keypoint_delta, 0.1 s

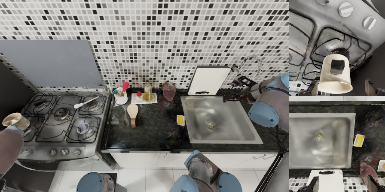R 472 555 418, 0 89 45, -100 -1 1, 87. L -926 793 342, -30 72 63, -90 0 -44, 88. Camera 1006, 0 78 63, 100 0 0

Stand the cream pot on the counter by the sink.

L500512510523500512479503487
